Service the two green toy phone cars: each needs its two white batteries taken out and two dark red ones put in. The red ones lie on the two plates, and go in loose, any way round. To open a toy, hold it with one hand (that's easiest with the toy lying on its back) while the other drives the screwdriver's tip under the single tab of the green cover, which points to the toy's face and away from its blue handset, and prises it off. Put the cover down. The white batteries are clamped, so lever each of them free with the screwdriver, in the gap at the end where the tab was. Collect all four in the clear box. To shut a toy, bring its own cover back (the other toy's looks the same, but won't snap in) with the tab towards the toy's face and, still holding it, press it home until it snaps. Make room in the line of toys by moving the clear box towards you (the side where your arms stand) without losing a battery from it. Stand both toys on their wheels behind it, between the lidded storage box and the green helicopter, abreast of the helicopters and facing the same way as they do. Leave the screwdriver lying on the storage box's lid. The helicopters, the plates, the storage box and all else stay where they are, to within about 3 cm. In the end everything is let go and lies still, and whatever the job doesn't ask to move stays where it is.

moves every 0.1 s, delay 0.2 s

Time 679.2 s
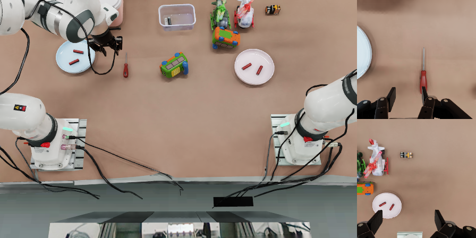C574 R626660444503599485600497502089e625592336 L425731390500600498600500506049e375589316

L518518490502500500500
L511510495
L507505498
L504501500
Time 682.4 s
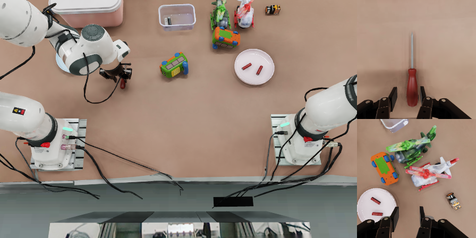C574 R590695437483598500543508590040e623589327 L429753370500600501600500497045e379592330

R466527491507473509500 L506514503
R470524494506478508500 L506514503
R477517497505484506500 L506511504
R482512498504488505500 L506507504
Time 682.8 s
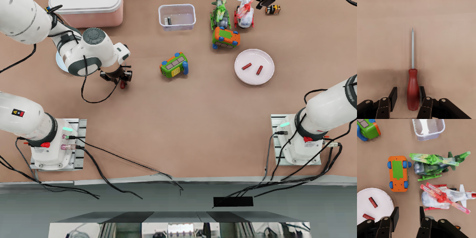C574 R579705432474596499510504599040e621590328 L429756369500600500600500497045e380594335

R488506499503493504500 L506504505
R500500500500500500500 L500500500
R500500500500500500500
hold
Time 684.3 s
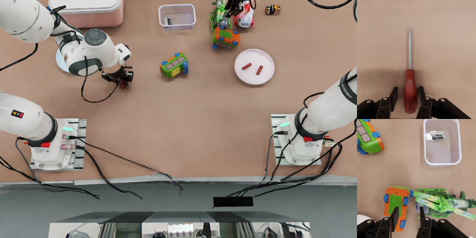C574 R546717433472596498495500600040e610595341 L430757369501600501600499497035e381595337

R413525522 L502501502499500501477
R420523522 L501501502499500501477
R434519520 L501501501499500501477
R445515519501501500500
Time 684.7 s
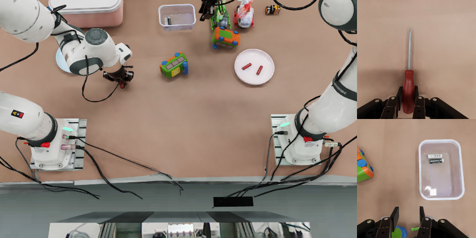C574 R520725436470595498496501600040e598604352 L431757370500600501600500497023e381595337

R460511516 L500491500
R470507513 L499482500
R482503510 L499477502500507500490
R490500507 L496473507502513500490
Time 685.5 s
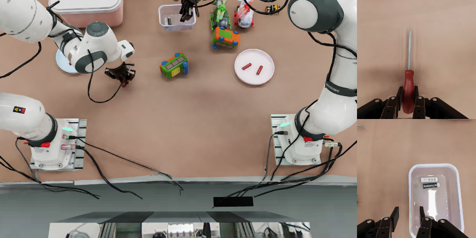C574 R501731441468595499496500600040e588615359 L434753370502600496599498483023e379593334

L495491513504528501490
L495491513504529502490
L496492513504530502490
L497493514504530502490
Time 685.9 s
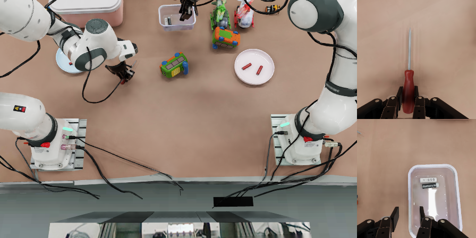C574 R500730441469595499497500600040e588615359 L434752372502600497590497456023e379593333

L497494513504530501490
L498496513503530501490
L498497512503530501490
L499498512502530501490
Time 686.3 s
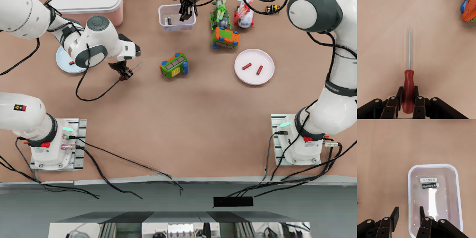C574 R500731441470595499497500600040e588615360 L434751375501600498573498431023e378593334

L500499512502530501490
L500499512502530501490
L500499512502530501490
L500499511502530501490
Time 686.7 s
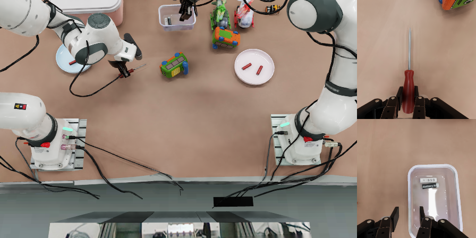C574 R500731441470595499497500600040e588615360 L434750378501600498549498413023e377593335

L500499512502530501490
L500499512502530501490
L500499512501530501490
L500499512501530501490
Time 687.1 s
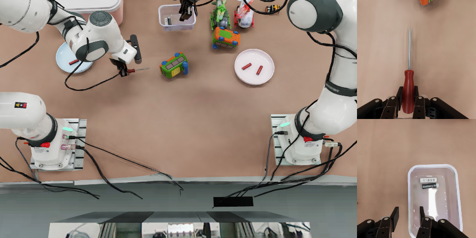C574 R500731441469595499497500600040e588615360 L435750380501600499520498402023e376594338

L501499512502530501490
L501499512502530501490
L501500511502530501490
L500499511502530501490
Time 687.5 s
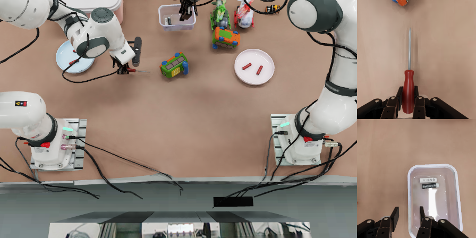C574 R500731441469595499497500600040e588615360 L436750383501600498490498401023e375595340

L500499511502530500490
L500499511502529500490
L499501510502526501490
L499503509502522501490
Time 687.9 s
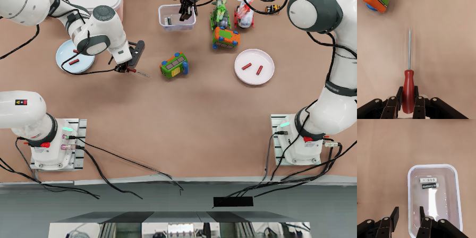C574 R500731441469595499497500600040e588615360 L437750385501600498461499408023e374596343

L499508507502515501490
L499511506502510501490
L498514505502506501490
L498515505501504501490
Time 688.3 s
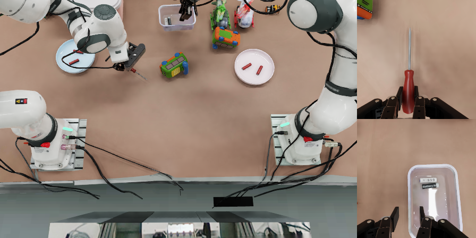C574 R500731441469595499497500600040e588615360 L438751387501600499443499418023e373597346

L499515504
L500514504
L501509504503500500490
L501505504504500500490
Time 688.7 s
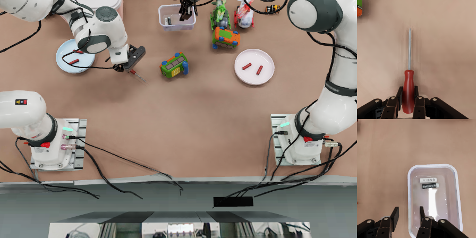C574 R500731441469595499497500600040e588615360 L437755387500600497440498420023e373600350

L502501504504500500522
L502499504504500499522e500500500
L501499504504500499522
L501499504504499499512
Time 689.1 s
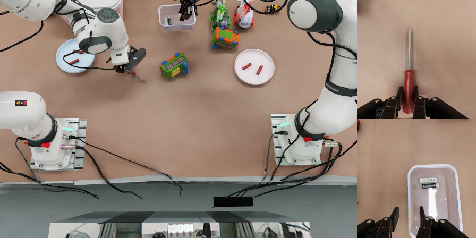C574 R500731441469595499497500600040e588615360 L437757387499600497439497421028e373601352

L500499503
hold
L498500500
L497500499
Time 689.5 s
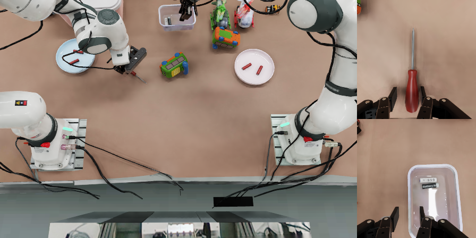C574 R500731441469595499497500600040e588615360 L438757388500600499440499420045e373601352

L498500499
L498500498
L498500498
L498490499
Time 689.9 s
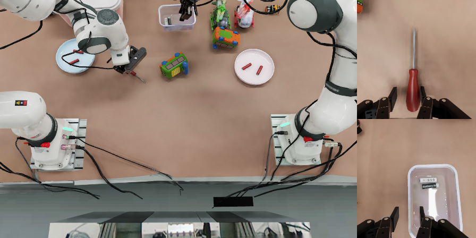C574 R500731441469595499497500600040e588615360 L438757389500600500440500420045e373601352

L499480499
L505467500499495500540
L510456499499491500540
L516457499499484500540
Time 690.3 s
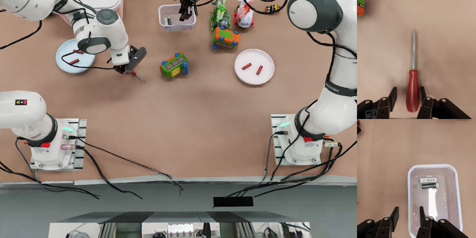C574 R500731441469595499497500600040e588615360 L439756388502600499441501419046e373601352

L522461499499479500530
L532465497497471499518
L542467497495464498505
L550467497494461496500
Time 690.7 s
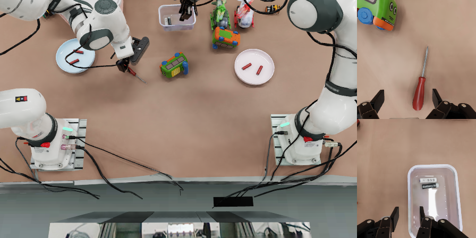C574 R500731441469595499497500600040e588615360 L445746388507600498456501410087e372597345

L556466497493459496500
L557465495493459495500
L557465495493459495500
L553468495493462495500
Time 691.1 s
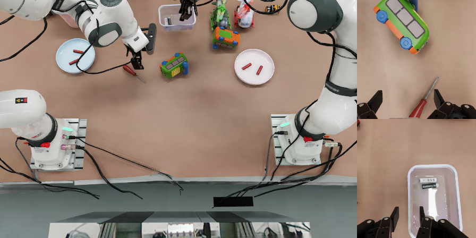C574 R500731441469595499497500600040e588615360 L459738388514599498496498400089e375596343

L548470497494465496500
L540474498494471496500
L535477498495475497500
L526482498496482497500
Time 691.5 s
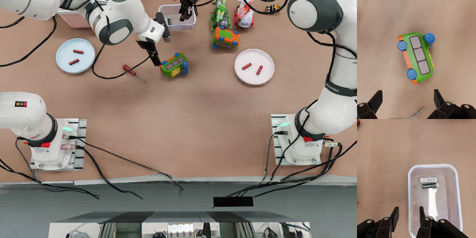C574 R500731441469595499497500600040e588615360 L475730387521598499534492406089e379596342

L520485498497486498500
L514489498497492499500
L510491499498495499500
L507492499498498499500
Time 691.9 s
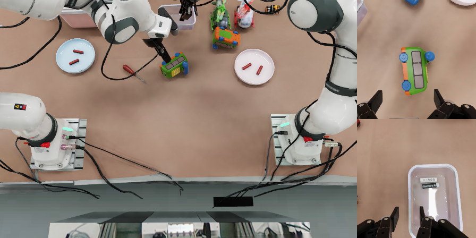C574 R500731441469595499497500600040e588615360 L481727387523597501551489415089e381597341

L506492498
L506492497
L506492497
L505493497
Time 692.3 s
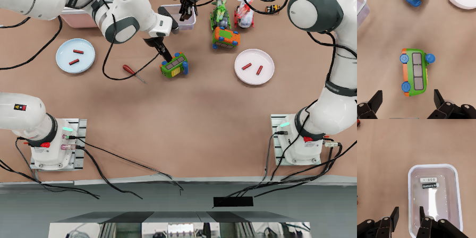C574 R500731441469595499497500600040e588615360 L482726388524597501553488416089e381597341

L503495498
L499497499
L497499500
L496499500
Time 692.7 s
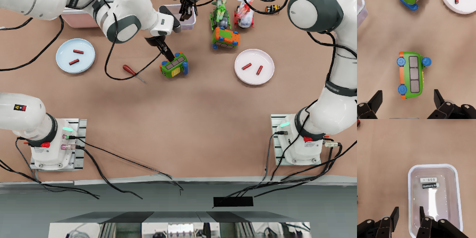C574 R500731441469595499497500600040e588615360 L484725387526597500553486417089e381597340

L497500500
hold
hold
hold
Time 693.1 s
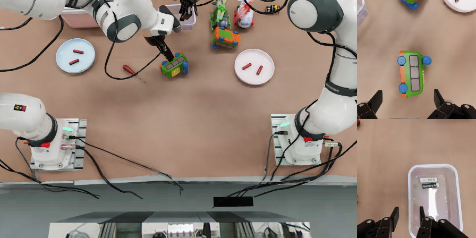C574 R500731441469595499497500600040e588615360 L483724387524597500553487416089e382596340

hold
L503510500
L506520499501499499500
R497509500500499501500 L511535499
R494519499 L518548498501499497500
R490531499 L521554497500499497500
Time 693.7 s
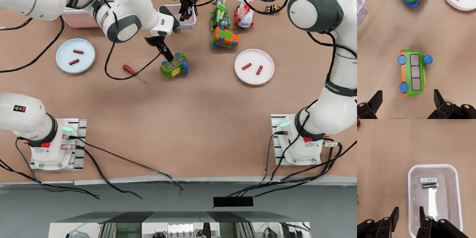C574 R500731441469595499497500600040e588615360 L483726387523597501553488416089e383597340

R485541501501499501500 L522555496499499496500
R482542503 L522551498498499496500
R482540505 L522545500498499497500
R483531507 L520537501499499497500
